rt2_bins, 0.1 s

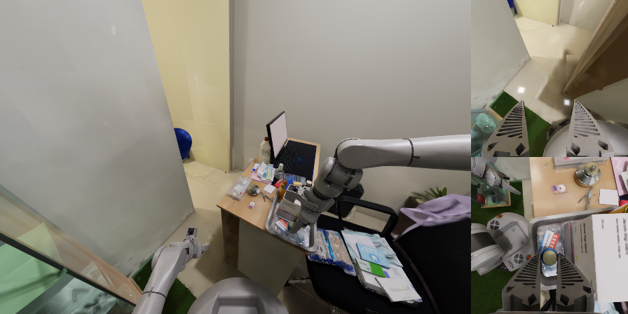R 373 -238 74, 10 9 -99, 81 -59 3, 42. L 416 237 -217, 46 1 -89, 0 -100 -2, 119. Base. Camera 49 24 642, 84 0 -54, 0 -100 1

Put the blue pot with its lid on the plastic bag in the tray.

0 126 124 128 128 127 126 176 128 128 128 128 128 128 2 128 128 128
